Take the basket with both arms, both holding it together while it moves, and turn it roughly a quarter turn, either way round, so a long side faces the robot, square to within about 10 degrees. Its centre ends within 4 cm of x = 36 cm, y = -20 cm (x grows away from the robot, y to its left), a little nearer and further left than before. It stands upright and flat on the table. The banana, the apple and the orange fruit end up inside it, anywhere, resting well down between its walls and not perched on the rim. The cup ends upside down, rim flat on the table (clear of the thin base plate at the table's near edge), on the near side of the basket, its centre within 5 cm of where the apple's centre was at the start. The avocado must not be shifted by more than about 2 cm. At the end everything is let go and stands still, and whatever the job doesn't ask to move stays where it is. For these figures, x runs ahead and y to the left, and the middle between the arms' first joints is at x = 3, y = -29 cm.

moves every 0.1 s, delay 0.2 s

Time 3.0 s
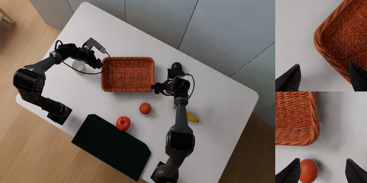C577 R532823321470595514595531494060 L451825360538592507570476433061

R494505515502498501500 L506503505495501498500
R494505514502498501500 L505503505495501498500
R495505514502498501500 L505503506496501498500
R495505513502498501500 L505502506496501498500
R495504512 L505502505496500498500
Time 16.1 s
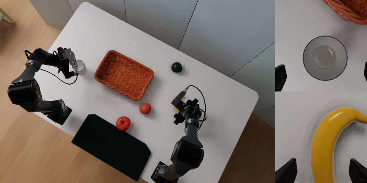C577 R562843296495598518568490573070 L421823354542590514532500405099

R500513502
R500513502
R500512502
R500510502501501500495
R500509501501501500495
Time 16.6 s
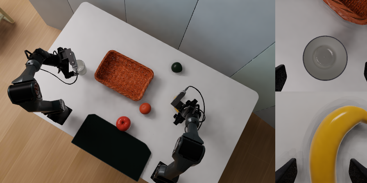C577 R562847296495598519567490573070 L421823354542590514532500405099

R500507501501501500491
R500506502500502500491
R501505502500502500491
R501504501500502500491
R501503502501501500491
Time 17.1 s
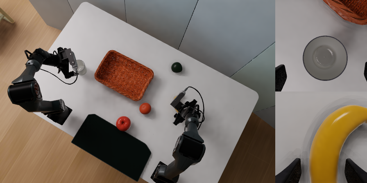C577 R562849296495598519567489573057 L421823354542590514532500405099

R500503502501501500491
R500503502500501500491
R500502501500501500491
R500501500500501501491
R500500501500500500491
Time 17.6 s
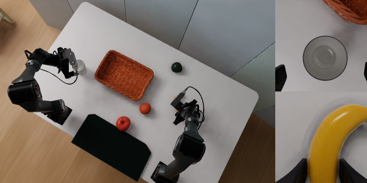C577 R562850297495598519568489573041 L421823354542590514532500405099

R500500501500500500491
R500500501500500500491
R500500500500500500495
R500500500500500500495
R500485500500500500495
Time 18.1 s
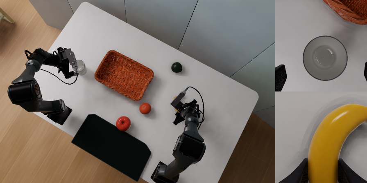C577 R562850297495598519568489573037 L421823354542590514532500405099

R500471500500500500506
R496462502500499500500
R494459504
R486464508500495500500
R479469511500494500500
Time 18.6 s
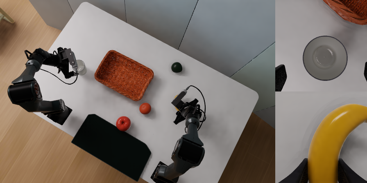C577 R562843297494598519569490572037 L421823354542590514532500405099

R471474515501492499500
R467478517501491499500
R464481519501490499500
R464482520502490499500
R463484520501490499500
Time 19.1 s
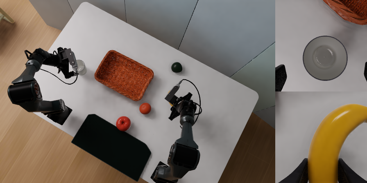C577 R552834302492598519562490578037 L421823354542590514532500405099

R463486520501490499500
R462489519500490500500
R462490519500490500500
R462491519500490499500
R462491519501490499500
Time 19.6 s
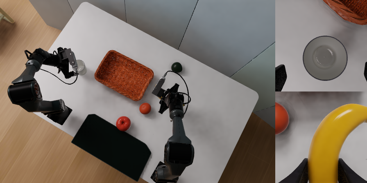C577 R536829311490598520551488585037 L421823354542590514532500405099

R462493519501490499500
R462494520501489499500
R461495520500489499500
R462495519500489499500
R462496519500490499500
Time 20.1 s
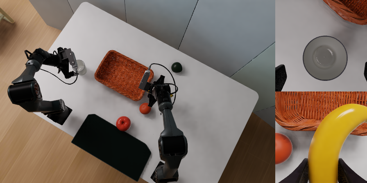C577 R521827320487597519538487591037 L421823354542590514532500405099

R462497519501490499500
R461499519501490499500
R461499519501489499500
R462500519501489499500
R462500519501489499500
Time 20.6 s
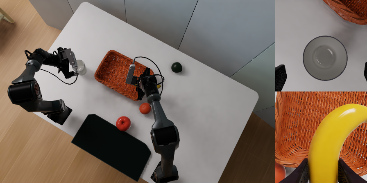C577 R505828329485597518526486596037 L421823354542590514532500405099

R462501518501489499500
R461501518501488499500
R463503517501489499500
R464505516501489499500
R470510513500490499500
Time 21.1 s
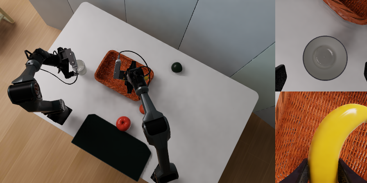C577 R490830338483597517513485598037 L421823354542590514532500405099

R474515510499491499500
R484510505499494499500
R490511502498496499500
R493511500498497499500
R493511501499497499500
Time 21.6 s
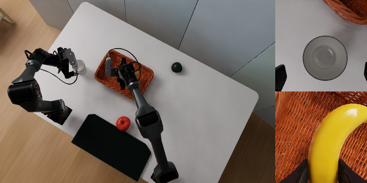C577 R480838343482597514503486599037 L421823354542590514532500405099

R494507500
R494505499
R495503500500498500500
R495502501
R495503501
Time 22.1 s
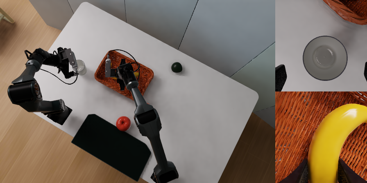C577 R479844343483598511502489599037 L421823354542590514532500405099

R495503501
R495502502
R495501501501498500516
R496500500501498500516
R496498500501498500509
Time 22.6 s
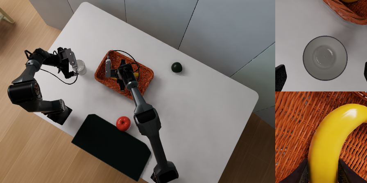C577 R479847343484598511502490599040 L421823354542590514532500405099

R496496500
R496496500
R496496500
R496496500
R497496500
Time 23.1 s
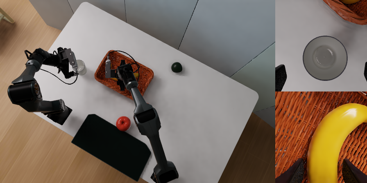C577 R479848343484598510501490599052 L421823354542590514532500405099

R499497500
R500497501
R500497501
R500497501
R500498501
hold
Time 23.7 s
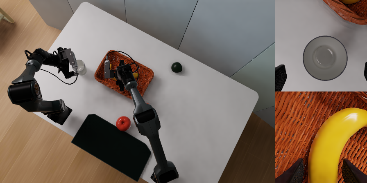C577 R478848343484598511500489599052 L421823354542590514532500405099

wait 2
R501486500
R501472500502500501500
R501462499
R501457498503501501500
R502464492501503501500
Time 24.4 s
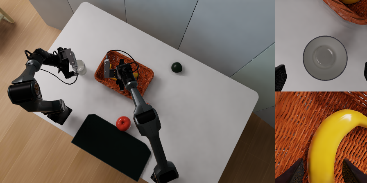C577 R478842343483598512500488599052 L421823354542590514532500405099

R502471487500504501500
R503482477498507500540
R504491470497509500540
R504498465496511500533
R504502464497512500514
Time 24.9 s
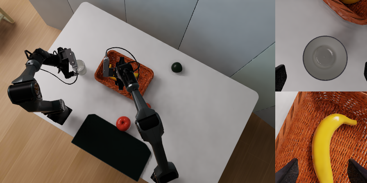C577 R478828339481597515504485599076 L421823354542590514532500405099

R504504462497513499500
R505504461497514499500
R505504461497514500500
R505504461498514500500
R505504461498514500500
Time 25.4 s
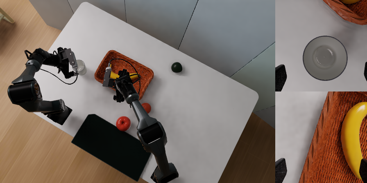C577 R480827322485598513520490598099 L421823354542590514532500405099

R505504461498514499500
R506505461497514499500
R506505461497514499500
R506505461497514500500
R505504460497514500500
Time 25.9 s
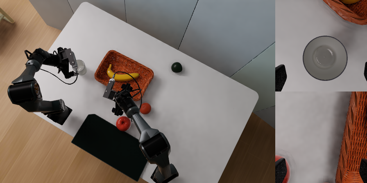C577 R482827305488599512537493593099 L421823354542590514532500405099

R505504463498513500500
R505504468498512499500
R505504474498510499500
R504503484499507499500
R503503487499505500500
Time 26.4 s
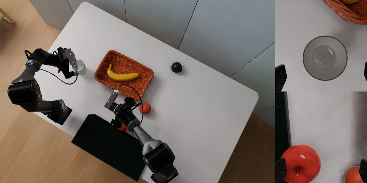C577 R483828291490599511551496586099 L421823354542590514532500405099

R503503488499505500500
R503503488499504499500
R502503488499504499500
R502503490499504499500
R503504490499504499500
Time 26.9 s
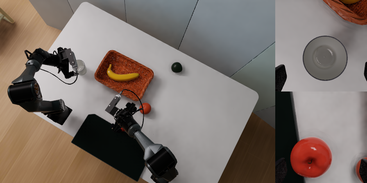C577 R484828284491599510558498581099 L421823354542590514532500405099

R504504490499504499500
R504504491500503499500
R503503495
R502503498
R502502499
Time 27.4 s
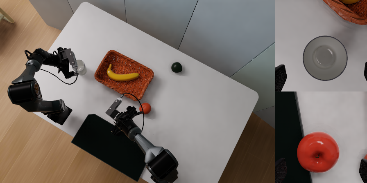C577 R485828281491599509561498579099 L421823354542590514532500405099

R502503499
R502503499
R502503499
R501502500
R501502500
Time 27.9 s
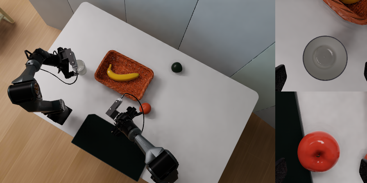C577 R485828280491599510562498579099 L421823354542590514532500405099

hold
hold
R500512499499503500500
R499523499499507501500
R499529498499509501500
R499529498499508501500
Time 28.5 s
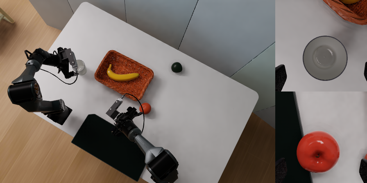C577 R485829280491599510563497577099 L421823354542590514532500405099

R499524499499507501500
R499519500499505501500
R499516500499505500500
R500514499499504500500
R500513499499503500500
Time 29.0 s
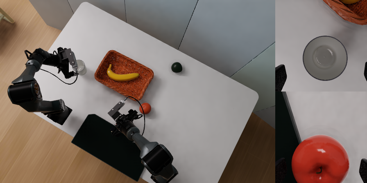C577 R485839280491599510571499571099 L421823354542590514532500405099

R500512499499503500500
R500511499
R501509499
R501507498500501500495
R501507499500501499495
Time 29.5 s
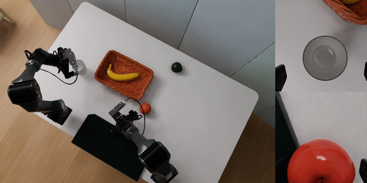C577 R484843280491599510574500567099 L421823354542590514532500405099

R500506499499501499491
R500504499499500499491
R500502499499500500491
R500502500499500500491
R500502500500500500491
